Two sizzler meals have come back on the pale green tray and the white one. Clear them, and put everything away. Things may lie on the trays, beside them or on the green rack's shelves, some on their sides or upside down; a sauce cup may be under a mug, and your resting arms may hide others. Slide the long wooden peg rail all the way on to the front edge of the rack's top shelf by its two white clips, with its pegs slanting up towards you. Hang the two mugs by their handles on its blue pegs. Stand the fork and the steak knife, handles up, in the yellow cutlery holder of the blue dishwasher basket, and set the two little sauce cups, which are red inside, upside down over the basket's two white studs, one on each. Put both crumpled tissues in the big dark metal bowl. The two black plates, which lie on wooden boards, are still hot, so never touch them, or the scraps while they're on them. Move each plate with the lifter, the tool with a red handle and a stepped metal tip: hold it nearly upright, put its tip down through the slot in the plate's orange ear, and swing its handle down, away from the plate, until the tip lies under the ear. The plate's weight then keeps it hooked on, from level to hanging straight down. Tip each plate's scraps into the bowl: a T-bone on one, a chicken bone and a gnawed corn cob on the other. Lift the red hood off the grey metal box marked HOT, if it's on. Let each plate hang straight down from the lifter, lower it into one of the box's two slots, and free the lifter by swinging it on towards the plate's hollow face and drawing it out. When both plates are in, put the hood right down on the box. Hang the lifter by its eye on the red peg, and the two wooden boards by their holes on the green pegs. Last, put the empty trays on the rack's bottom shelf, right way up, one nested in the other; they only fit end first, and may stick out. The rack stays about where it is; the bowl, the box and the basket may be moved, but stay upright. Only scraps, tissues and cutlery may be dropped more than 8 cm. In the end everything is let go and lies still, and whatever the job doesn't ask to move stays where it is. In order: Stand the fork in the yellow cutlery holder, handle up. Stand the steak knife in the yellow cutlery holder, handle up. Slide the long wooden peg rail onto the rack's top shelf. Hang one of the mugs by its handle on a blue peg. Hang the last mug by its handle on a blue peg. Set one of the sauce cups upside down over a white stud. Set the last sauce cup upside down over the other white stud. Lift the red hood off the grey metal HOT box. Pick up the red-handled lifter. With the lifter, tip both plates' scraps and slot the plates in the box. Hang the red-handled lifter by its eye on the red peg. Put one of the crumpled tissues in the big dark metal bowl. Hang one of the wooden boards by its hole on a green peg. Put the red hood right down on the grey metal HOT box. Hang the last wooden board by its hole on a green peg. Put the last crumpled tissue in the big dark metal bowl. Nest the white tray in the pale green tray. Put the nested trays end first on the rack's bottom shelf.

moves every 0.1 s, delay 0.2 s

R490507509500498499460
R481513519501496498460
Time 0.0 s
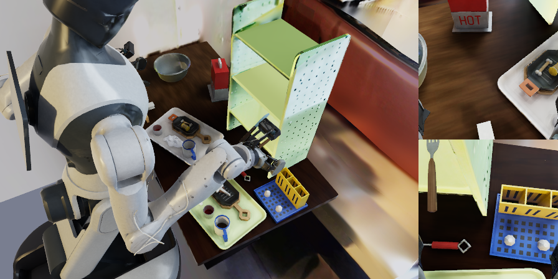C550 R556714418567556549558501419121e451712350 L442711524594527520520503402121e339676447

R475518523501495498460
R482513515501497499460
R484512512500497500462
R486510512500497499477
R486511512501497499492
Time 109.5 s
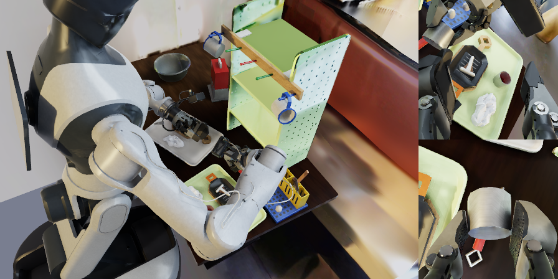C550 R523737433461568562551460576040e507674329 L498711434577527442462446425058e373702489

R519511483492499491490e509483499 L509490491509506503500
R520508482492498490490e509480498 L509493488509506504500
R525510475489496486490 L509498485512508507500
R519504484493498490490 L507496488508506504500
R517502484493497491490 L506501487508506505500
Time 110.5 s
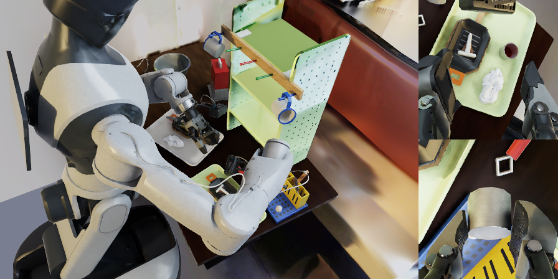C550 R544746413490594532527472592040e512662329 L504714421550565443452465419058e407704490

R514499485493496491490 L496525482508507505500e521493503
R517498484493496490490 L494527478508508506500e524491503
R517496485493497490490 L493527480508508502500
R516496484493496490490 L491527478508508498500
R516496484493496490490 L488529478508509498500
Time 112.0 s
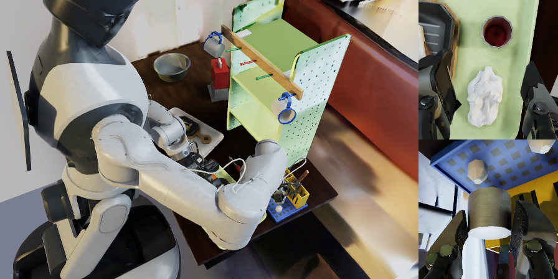C550 R564747394530595504504495600040e515651329 L496744397544577454431496428058e418703486

R505502497498499498490 L499507496
R505502498498499497490 L499507496501501499500
R503503498 L500507496
R502504497499500499490 L499506496501501499500
R502504497e504492505 L500504497
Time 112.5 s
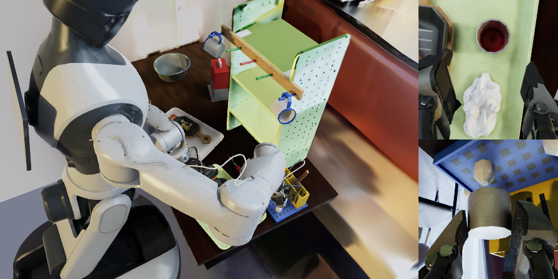C550 R566749392533594502502497600040e516649330 L496748395545577454430499429058e418703485

R501503498e504492505 L499503498
R503498499 L499502500
R502498501
hold
hold
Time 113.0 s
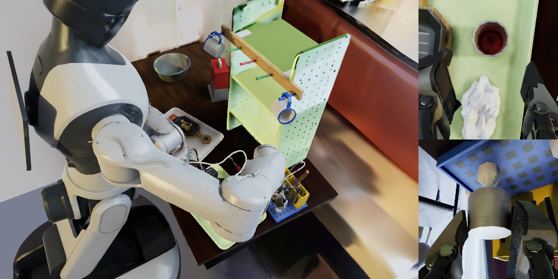C550 R566751391533594501502498600040e517648331 L496749394546576455429500429058e418703484

hold
R500507500500500499490
R499512499
R498512499
R499509500
R500508501e504496508
R500508500e505495509
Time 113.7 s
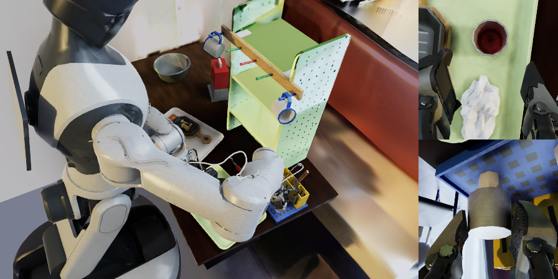C550 R566754391534594501502498600040e517649332 L496749394546577455429500429058e418703484

R502506499
R502506500
R500508500
R499507499
R499504499500500500520e503496505
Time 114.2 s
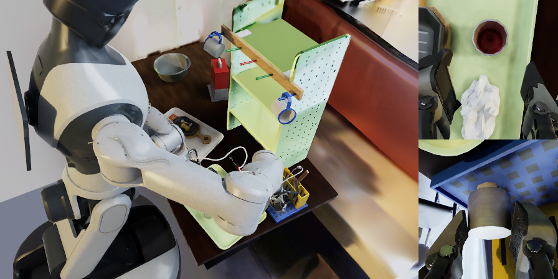C550 R566758391535594501502498600040e518649335 L496749394546577455429500429058e418703484

R500502500500500499520e503495505
R502499500499499499518
R500499501500499500505
hold
hold
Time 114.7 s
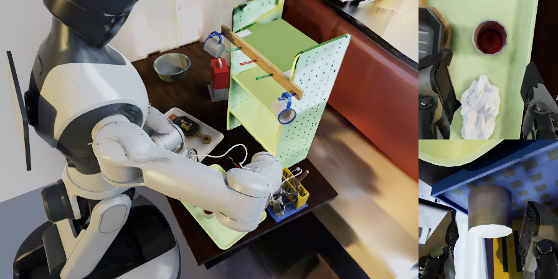C550 R566759391535594501502498600059e519648337 L496749394546577455429500429059e418703484

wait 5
R496491500
R493481500
R493476501
R493476501
R496484500e499484498
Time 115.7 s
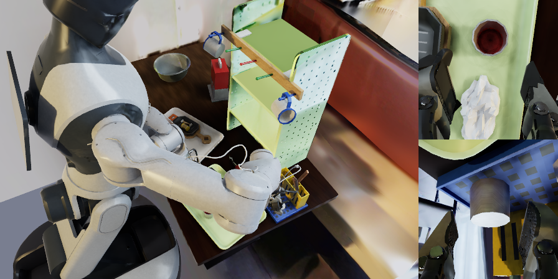C550 R564755391535594501501498600059e518646334 L496749394546577455429500429058e418703484

R499492499501501500500e502486503
R501495495500502500500
R499494495
R497492491501503501500
R496491488501504502500e495488492
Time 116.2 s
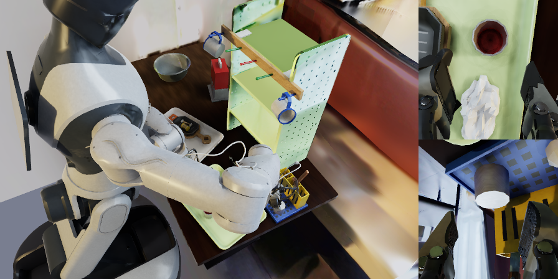C550 R562749390534594502503497600059e517640332 L496749394546577455429500429059e418703484

R496492485502505502500e495486491 L507511493
R499492484502505500500 L514523486
R499494485501506501500 L515525485
R500500477502508502500 L511519489
R502504468504511502500 L509514491
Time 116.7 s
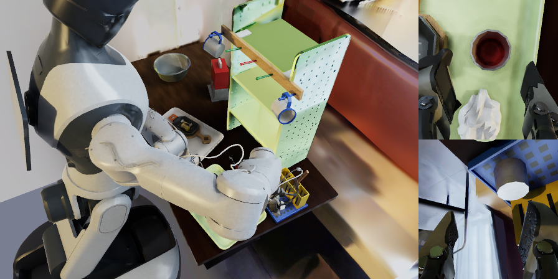C550 R560745384532595502511495599059e514636327 L499755391546576454429500429059e420704480

R501505473503509502500e491496487 L506508494
R505511477501508502500e499496499 L504503497
R510514477499507501500 L503501498
R509516477499507501500 L503501498
R504515481499506502500 L502500498
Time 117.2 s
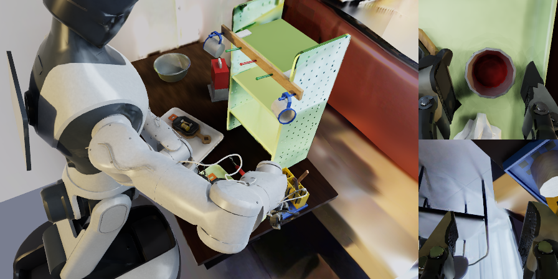C550 R561748372528596502525491596059e511636321 L502761388545577455429500429059e422703476

R502509489499504501500 L502499498500500499460
R501504495 L501499499500500499460
L501499499500500500460
L501499499500500500460
L501499499500500500460
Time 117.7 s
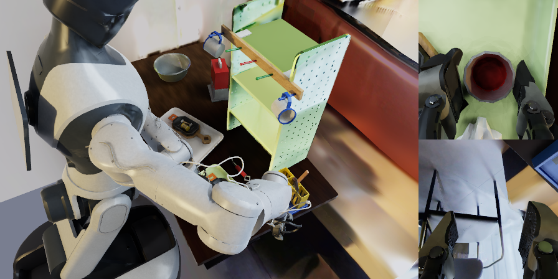C550 R562753366527596499532492594059e511638321 L503761387546576455429500429043e422703475

L501499500500500500460
L501495500
L501490500
Re503493505 L501487499
Re503492506 L502488500
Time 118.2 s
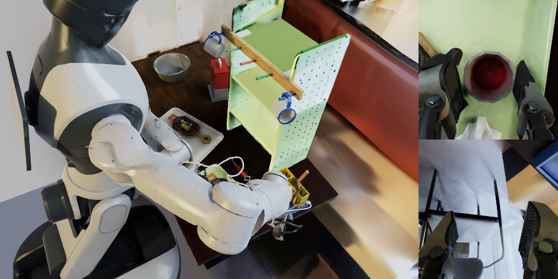C550 R563753366527596499532492594059e511638321 L503760387545577455429500430043e423703475

R501498499 L502490501
L502492501
L502492501e497501498
L502492501e497501498
L501492499
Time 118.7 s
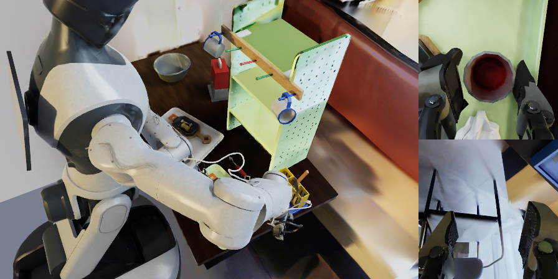C550 R563753367527596499532492594059e512636323 L503756387545577455429501430043e423703476

Re503494505 L501494499
Re503494505 L502496499
L502497500
L502497500
L502498500
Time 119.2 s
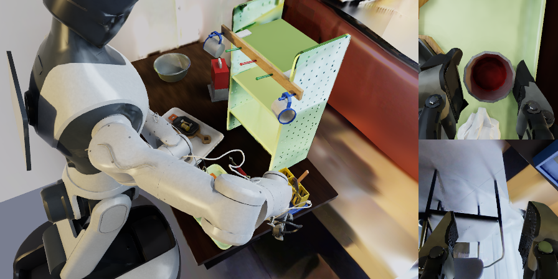C550 R563753366527596498532492594059e513635324 L503754387545577455429500430043e422703475

L502498500
L502498500
L502498500
L502498500
L501498500
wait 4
R490487512508497502500 L502478506496500496490
R479474524515493504500 L504457511492500492490
R475466529518493505500 L506457516489501488490
R476465529518493504500 L506466519487501487490
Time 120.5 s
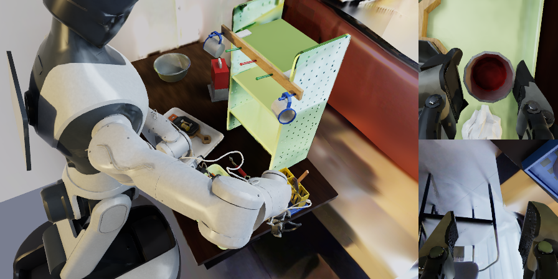C550 R560750370525597506529487595059e510634321 L503748388548573452429500429043e421703478

R478464530518493504500 L505474523487501487490
R478464531518494505500 L505475522487501487490e472501522
R481461532518494505500 L504476522487500487490e473500518
R482460532519494506500 L505475522486500487490
R484459532519494506500 L504476522487501487490
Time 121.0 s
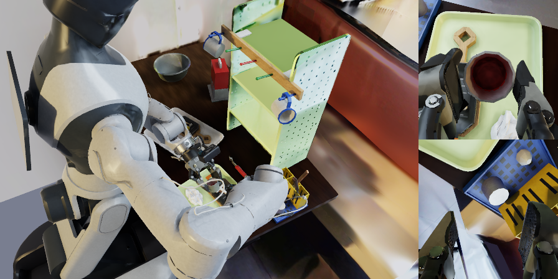C550 R547732385512592538518460590059e497637306 L507730397562545436428501431043e410703492

R484459532518495506500 L505476523487501487490
R486461529518494505500 L505476522487501487490
R486463526518494505500 L506478523487500488490
R488468521518495505500 L505478522487500488490
R489471518518494505500 L505477522487500487490
